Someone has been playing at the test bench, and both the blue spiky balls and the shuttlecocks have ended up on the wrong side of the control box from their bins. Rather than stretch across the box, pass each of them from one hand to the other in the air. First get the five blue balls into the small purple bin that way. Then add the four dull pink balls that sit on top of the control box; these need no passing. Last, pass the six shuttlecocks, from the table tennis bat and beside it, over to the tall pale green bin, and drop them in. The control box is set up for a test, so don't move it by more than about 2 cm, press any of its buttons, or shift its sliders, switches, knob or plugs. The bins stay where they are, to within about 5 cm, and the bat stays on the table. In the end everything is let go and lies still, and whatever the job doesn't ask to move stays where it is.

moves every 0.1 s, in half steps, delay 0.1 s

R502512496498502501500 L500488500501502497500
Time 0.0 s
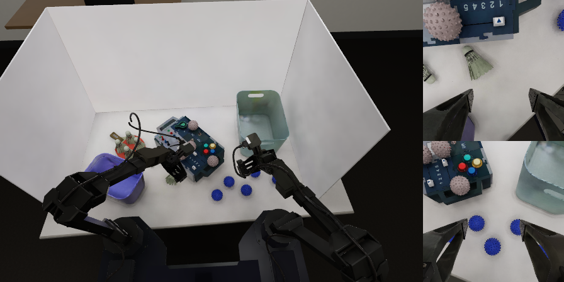C557 R532705362475580555410502456070 L459725355508599513564504424070

R504522492497504499500 L500478500504504495500
R507536488488516501500 L503464501512514485500
R507546486481524500500 L506454501518522476500
R508562480471534500500 L510446501524528467500
R512572478466540499500 L513440498530532461500
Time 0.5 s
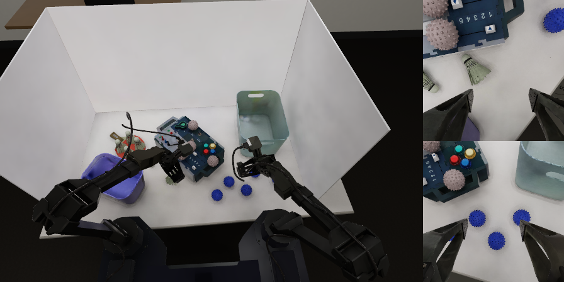C557 R534714359482585549404496472070 L460718354523596518552504414070

R512578475462544497500 L517438493532534457500
R512578475462544497500 L521438491531534456500
R512578475462544497500 L521440488528532455500
R512576475461546499500 L524440489527532454500
R512574478462548501500 L533450488525532455500
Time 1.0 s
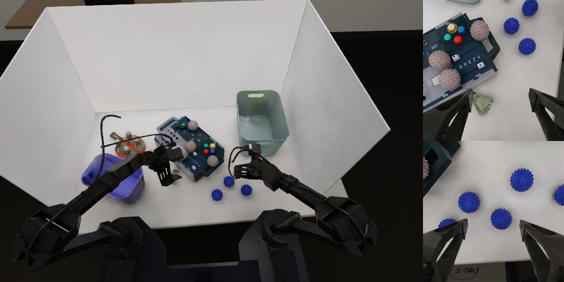C557 R537731353496597524401494510070 L466705351559576526523515404070

R509572482462550501500 L542460487525532455500
R506562491469544501500 L541488492520528458500
R502554496475538502500 L533512500516524463500
R499542503485524503500 L523526506507514474500
R498532508492514503500 L517526508501506483500
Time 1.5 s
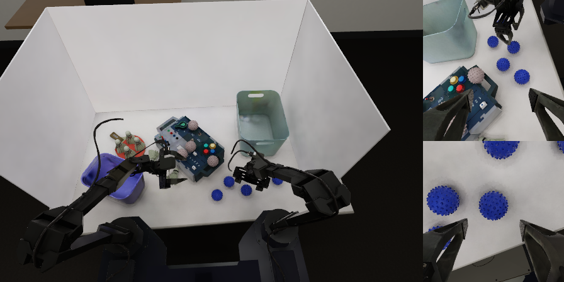C557 R539746348501600500409501541070 L474703349583553520504530405070

R497516509498506501500 L510516508497500492500
R498502511 L503508505497498495500
R498496511 L501502504
R498496511
R497496509
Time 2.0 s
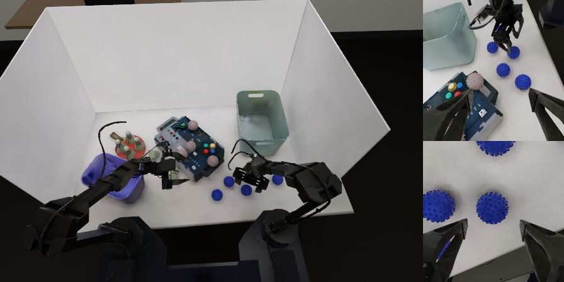C557 R539749348501600498410501544070 L475705349584550519505529405070

R497494509
R498496508
R501496504
hold
hold
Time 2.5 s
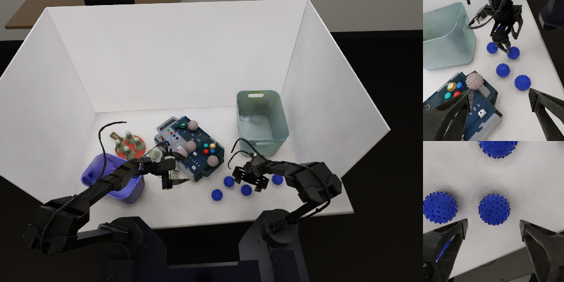C557 R539749349500600499410501544070 L475705349585550519505528404070

hold
hold
hold
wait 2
R498508501
R498516501
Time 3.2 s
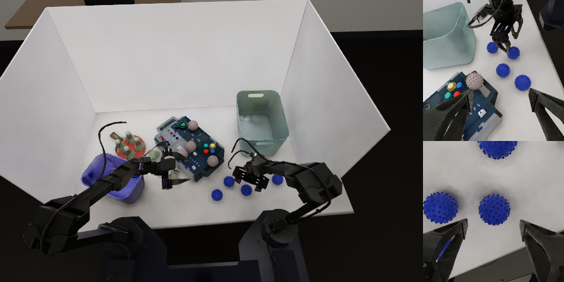C557 R539748350500600499410500544070 L475705350585550519505528404070

R497538499
R499554496500498500500
R502558492
R504556488
R505546482
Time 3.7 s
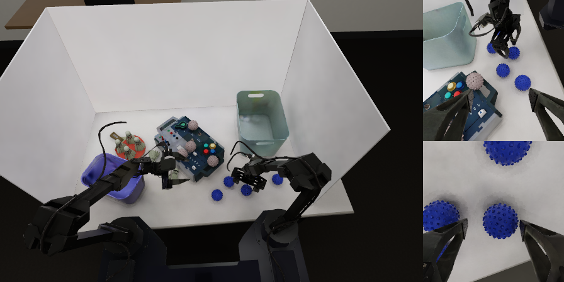C557 R537757352499600502410498543070 L475705350585550519505528404070

R507536481
R504524481
R498516479
R500510481
R501508480
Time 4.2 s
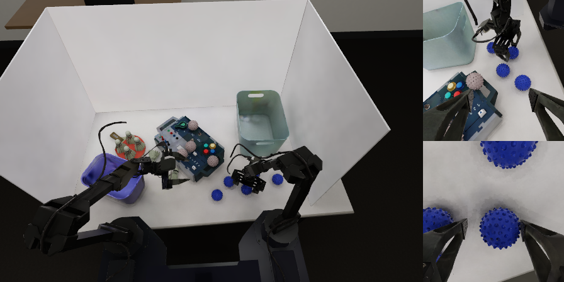C557 R538761352499600502410498543071 L475705350585550519505528404070

R504510481494500499466
R504510481496500498466
R502508484497500499478
R502506489497500499485
R502504489497500499485
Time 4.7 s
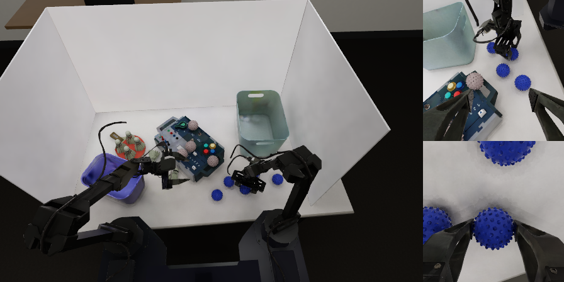C557 R538761351499600502410499543052 L475705350585550519505528404070

R502504489497500499485
R501492487
R502480489
R485450491499496503490
R466424496504494509490
R440414499512482526490
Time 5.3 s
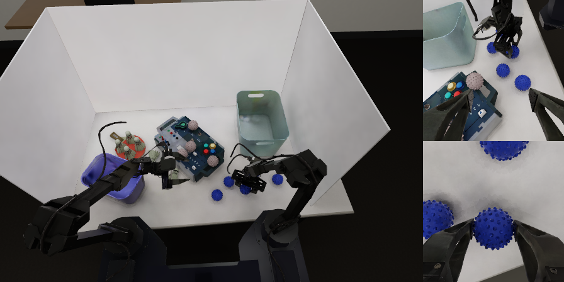C557 R536754349498600501410498543052 L475705350585550519505528404070

R420414505520474542490
R409420507525470548490
R407424504524472551490
R406430502523472552490
R402430505524474554490
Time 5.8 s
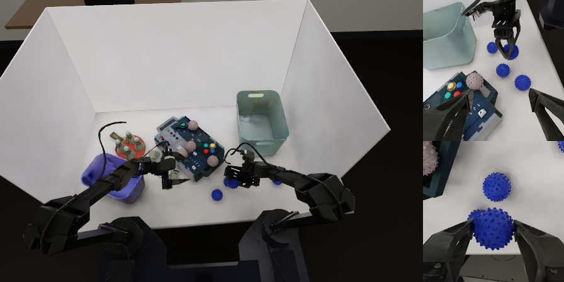C557 R517737351462592513409460515052 L475705350585550519505528404070

R402430505522476555490
R402430505522476555490
R402430505519474554490
R401432503519474554490
R406434507518478548490
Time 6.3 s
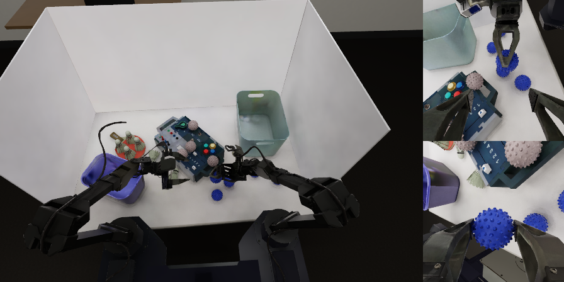C557 R496723351427567514432428484052 L475705350585550519505528404070

R411434511516482542490
R430446510509488528490
R449460510505494516490
R469474508503496508490
R483482507503498505490
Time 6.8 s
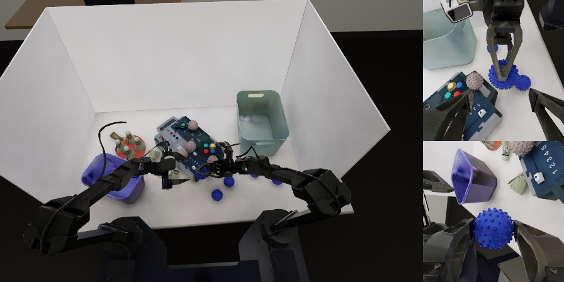C557 R484715352415552511447419475052 L475705350585550519505528404070

R490486507
R492488506
R492488506
R492488506
R492490503
R495496503
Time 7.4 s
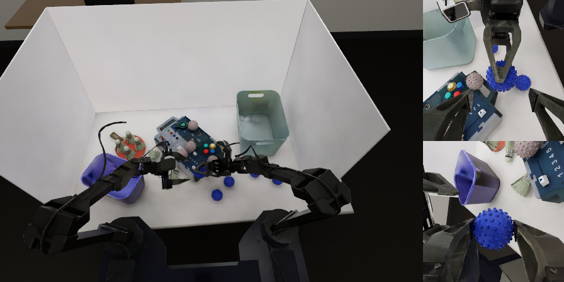C557 R483714352415551511448418474052 L475705350585550519505528404070

R498498501
hold
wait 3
L506506501
L511510502
L531524503
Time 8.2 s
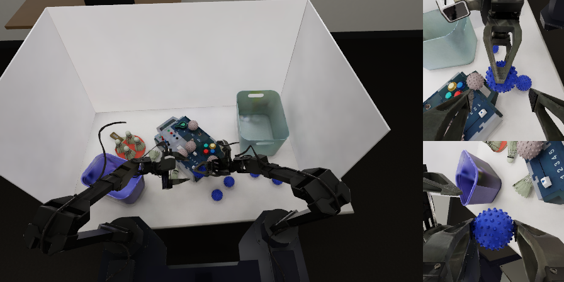C557 R483713352414550511449418474052 L475705350585549520506529404070

L548536504
L554536505
L552530506
L539520505
L531514503
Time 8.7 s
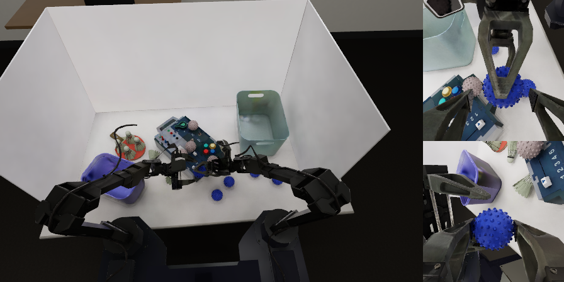C557 R483713352414550511449418474052 L485713352584550520506528404070

L517506501
L511502498
L507498496
L507498496
L509500496503502501466
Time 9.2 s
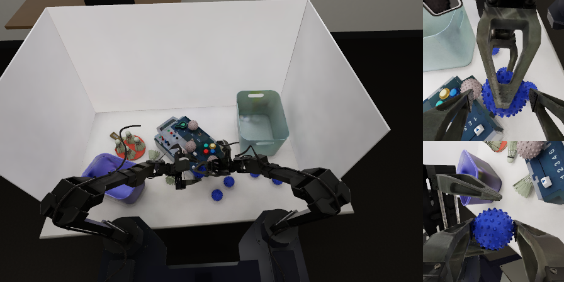C557 R483713352414550511449418474052 L486714353584550520507527404070

L509502496501502502466
L506500498500502500479
R498500497 L504498499500502500488
R499500496498498501520 L503498498500502500488
R499500496498498501520 L505496497502502499488
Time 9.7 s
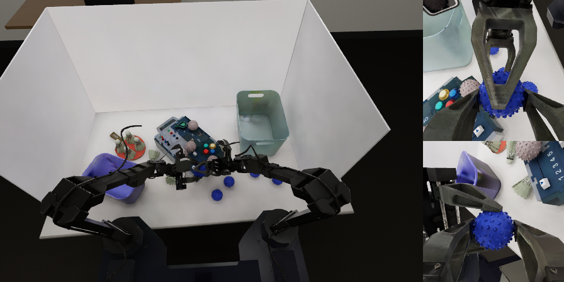C557 R483713353414550511449418473056 L487714353584550520506528404049

R499498496500500500514 L503498498
L503498498
R510492501 L491500497
R519480500 L476500497
R545462499 L441500498498498501490
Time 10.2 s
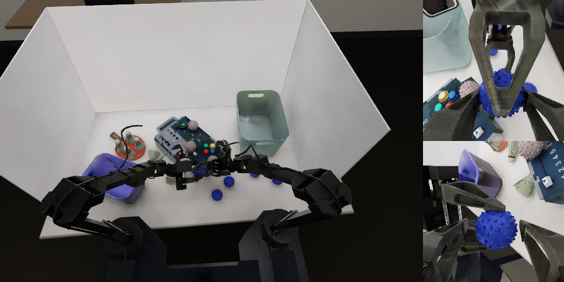C557 R483711352414550510449418473069 L487713352585550519504529404049

R568448498499502498500 L408502499497494502490
R590478503491518482500 L383506501485478510490
R600516506482530466500 L370506500474464519490
R589554508479538457500 L371506501471456524490
R578578513479540454500 L372506503467452527490
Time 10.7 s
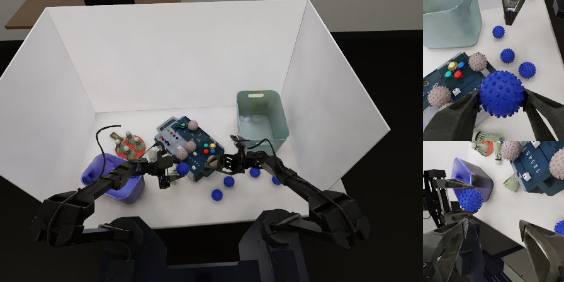C557 R500708353424563517435424492069 L463712354576559527521518404049

R568590515479540454500 L377506502467452527490
R557594513479538454500 L375504503468452528490
R553598511476538453500 L375500511469452530490
R549598513478538452500 L376496512469452530490
R546596515479536454500 L377496514468452528490
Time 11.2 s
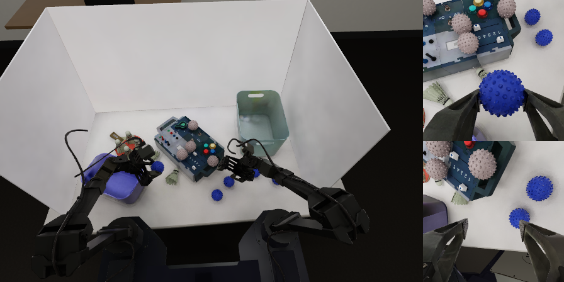C557 R513728355458588521418453532069 L437712355550580533555500416049

R540590521482534454500 L376494515468452528490
R530582523483528461500 L375494513468452528490
R522576522487522466500 L373496512468452528490
R511558517493512478500 L375494513468452528490
R505544511498504489500 L376494512468452528490
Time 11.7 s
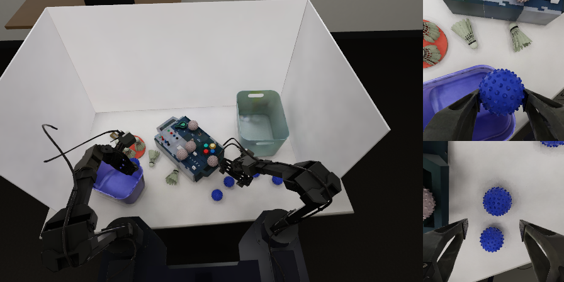C557 R519746358488598513419483556069 L411711357521595523582495443049

R499524510 L383494512472460523490
R498510508 L390494511479468519490
R499502506 L415494509489480512490
R499500506 L440494506496490508490
R498500504 L464496504499494506490
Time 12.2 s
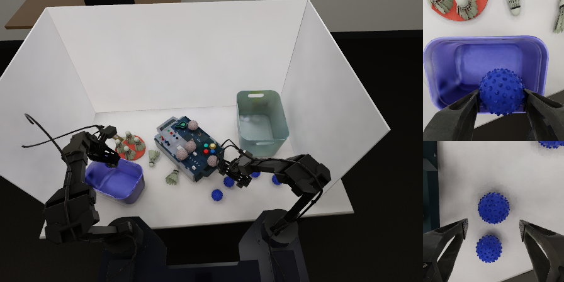C557 R519748358489599513419484556069 L392710359507599511593498462049

R499500506 L481496503
L489498502
L491498501
L491498501
L492498503
L492498503
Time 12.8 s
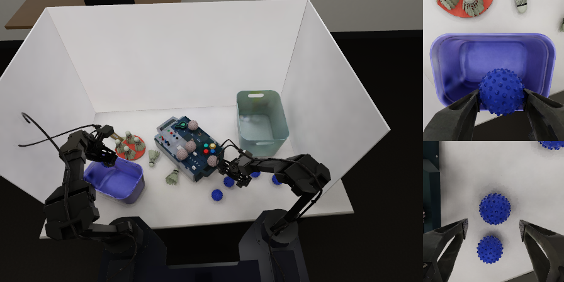C557 R519748359489598514419483556069 L390710359505599510593499464049

L494498502
hold
hold
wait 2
R498508501 L500512500
R498516501 L499522503
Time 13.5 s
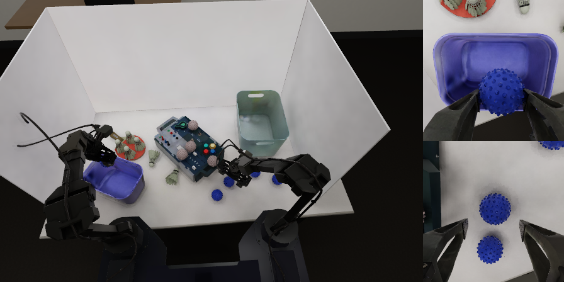C557 R519749359489598514419483556069 L389710360504599512593500464049

R496532505 L502558499
R494548506 L504588495
R496550508 L507622496496498498490
R494546506 L508644497
R496534505 L512648499
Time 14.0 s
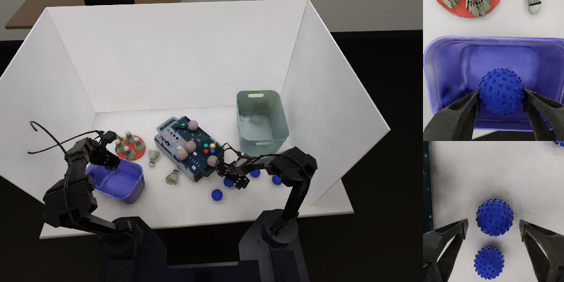C557 R518758360489599513419484556069 L387728361503599512594501466049

R496526505 L516644502
R498512501 L516618502
R499504503 L518596498
L516568492
L518548491
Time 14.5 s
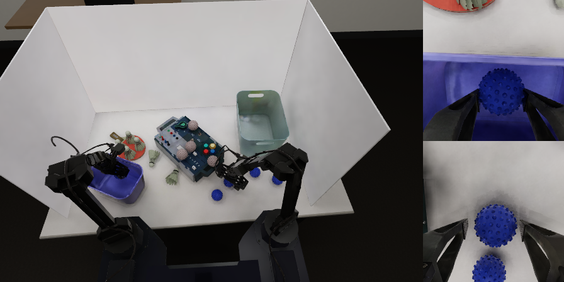C557 R518761360489598514419483556069 L388750364503599513594501467049

R502502499500500500467 L517528489498502497515
R500502500502500499467 L517518486496504498515
R500502500500500500479 L514512486496502498511
R502502499499498498486 L512508485
R502502499500498500486 L512496482
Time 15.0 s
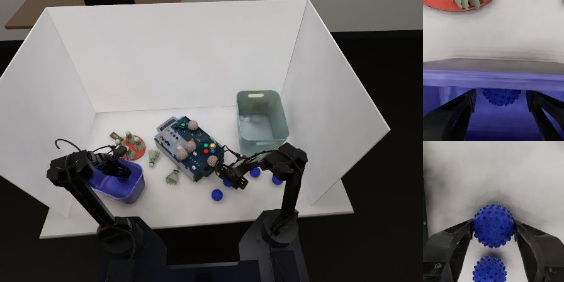C557 R518761361490598514419483556051 L388755364504599513594501467063

R502502499500500500486 L512484482
R501490497 L513452480
R500476500 L509424477
R491444497502496503490 L516392473
R481416496504494507490 L523372470
